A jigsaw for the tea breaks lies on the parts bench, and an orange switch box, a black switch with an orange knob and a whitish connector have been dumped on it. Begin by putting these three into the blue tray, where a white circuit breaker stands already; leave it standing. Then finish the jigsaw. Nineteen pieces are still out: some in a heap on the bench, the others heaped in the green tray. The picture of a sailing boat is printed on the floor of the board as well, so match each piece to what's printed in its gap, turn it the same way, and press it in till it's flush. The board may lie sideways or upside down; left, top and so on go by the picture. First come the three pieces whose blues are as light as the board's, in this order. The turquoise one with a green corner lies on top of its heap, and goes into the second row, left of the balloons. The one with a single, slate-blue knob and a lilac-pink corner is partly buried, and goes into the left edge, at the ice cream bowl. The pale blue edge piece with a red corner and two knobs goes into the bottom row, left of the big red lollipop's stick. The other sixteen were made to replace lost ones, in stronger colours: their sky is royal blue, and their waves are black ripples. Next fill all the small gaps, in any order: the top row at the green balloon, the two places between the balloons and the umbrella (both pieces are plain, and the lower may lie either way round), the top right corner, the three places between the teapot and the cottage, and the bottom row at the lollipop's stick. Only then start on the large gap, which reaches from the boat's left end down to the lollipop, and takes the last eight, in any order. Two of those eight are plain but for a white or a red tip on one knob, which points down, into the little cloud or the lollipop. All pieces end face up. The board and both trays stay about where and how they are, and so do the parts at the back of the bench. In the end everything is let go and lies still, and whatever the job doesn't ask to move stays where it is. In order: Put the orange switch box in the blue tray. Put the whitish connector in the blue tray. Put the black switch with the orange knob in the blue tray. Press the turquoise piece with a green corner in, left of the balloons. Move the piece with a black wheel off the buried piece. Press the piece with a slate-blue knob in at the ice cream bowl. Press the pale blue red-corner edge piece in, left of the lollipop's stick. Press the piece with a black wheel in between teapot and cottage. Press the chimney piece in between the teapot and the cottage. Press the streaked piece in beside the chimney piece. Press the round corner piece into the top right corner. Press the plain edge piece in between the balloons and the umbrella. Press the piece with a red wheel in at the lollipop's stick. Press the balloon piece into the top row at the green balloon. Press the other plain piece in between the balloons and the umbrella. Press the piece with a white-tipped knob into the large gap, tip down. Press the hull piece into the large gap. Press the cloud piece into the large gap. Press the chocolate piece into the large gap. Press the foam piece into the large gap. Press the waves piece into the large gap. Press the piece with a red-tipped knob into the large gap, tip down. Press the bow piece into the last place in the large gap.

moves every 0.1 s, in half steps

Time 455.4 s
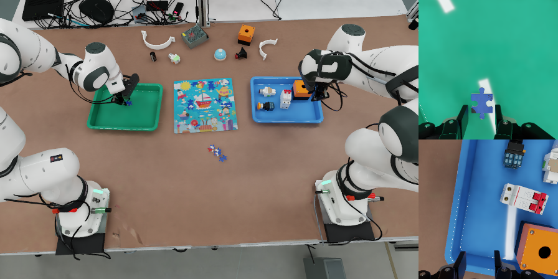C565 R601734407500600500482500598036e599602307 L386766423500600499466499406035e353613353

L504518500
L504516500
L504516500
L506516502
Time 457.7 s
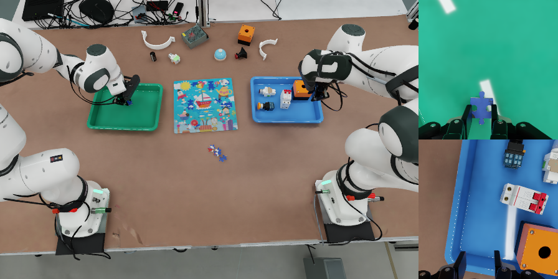C565 R601734407500600500482500598036e599602307 L387769424500600500466500406026e353615355

L498496494500500502491
L500490494500500502491
L500486494500498500491
L506476492500494500490
L512468493500490500490
L526454489500480500490
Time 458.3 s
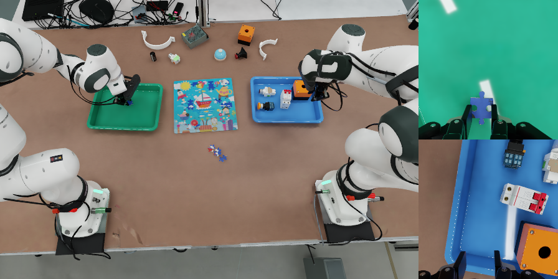C565 R601734407500600500482500598036e599602307 L388768424501600500468500405026e353615354

L539444486500472502490
L553432480498460502490
L563424477498450504490
L579420471498440504490
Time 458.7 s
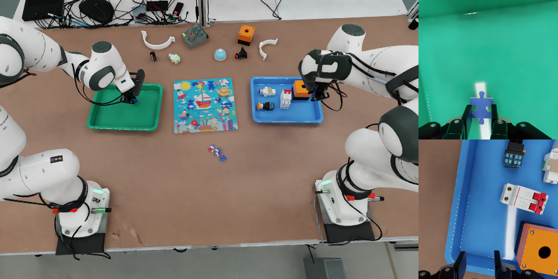C565 R601734407500600500482500598036e599602307 L396764423502600500488500401026e356613352

L591420468498432504490
L606424463498422504490
L614428461498414504490
L622438461498408504490
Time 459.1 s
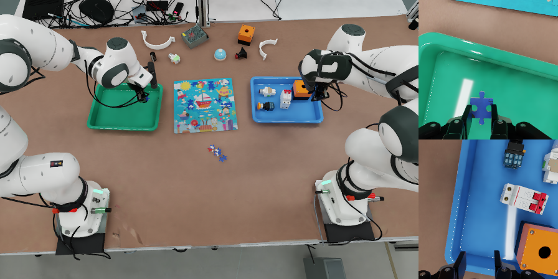C565 R601734407500600500482500598036e599602307 L413756420501600501528500404026e365610348

L626446461498404502490
L628460464498400502490
L628470464498400500490
L626488465496402500490
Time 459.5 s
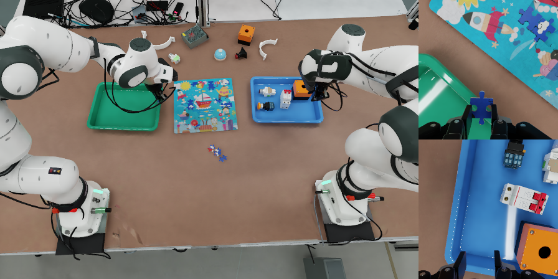C565 R601734407500600500482500598036e599602307 L433752415500600502571502430026e373610346

L628504468494404498490
L621522471494410498490
L617534475492416498490
L603540478492426498490
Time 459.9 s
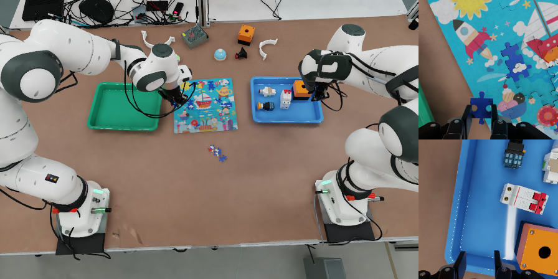C565 R601734407500600500482500598036e599602307 L451756411500600502595501469026e382614349

L593540482494434498490
L577536487494446500490
L567530489496454500490
L550520492496466500490
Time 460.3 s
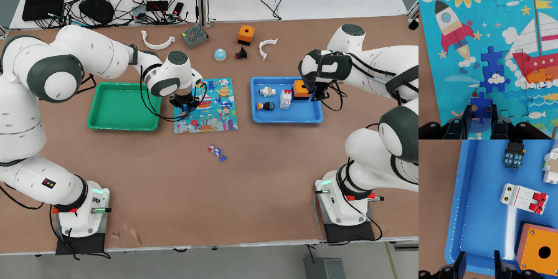C565 R601734407500600500482500598036e599602307 L462763409500600501600500497026e390620353

L538514494498474500490
L526504495498484498490
L518498497498490498490
L514490497498494498490
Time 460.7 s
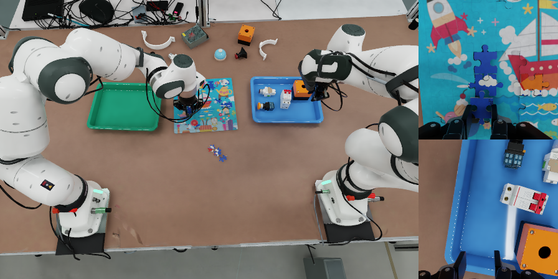C565 R601734407500600500482500598036e599602307 L465767408499600501600501505026e393623355

L512486497
L512484497
L512484495
L512484495
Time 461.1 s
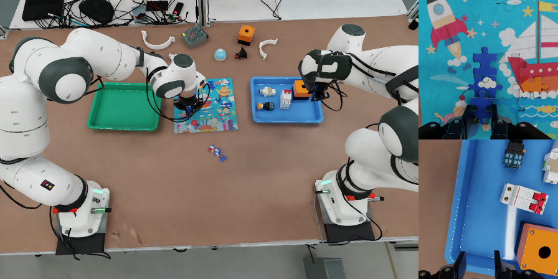C565 R601734407500600500482500598036e599602307 L465767409499600501600501506026e394623355

L510486492
L506488492
L500490494
L496492496
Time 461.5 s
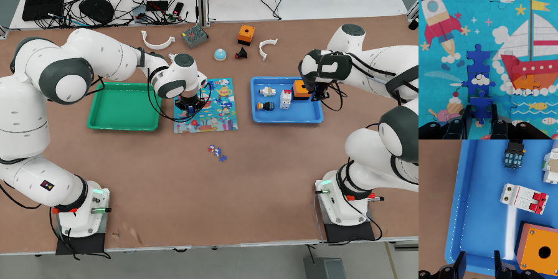C565 R601734407500600500482500598036e599602307 L467766408501600500600499507026e394623354

L492492498
L492492498
L492492498
L494494498
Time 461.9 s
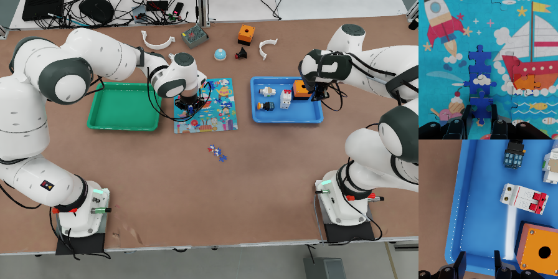C565 R601734407500600500482500598036e599602307 L467765408500600500600500507026e394623354

L496498496
L496500496
L496502496
L496502496
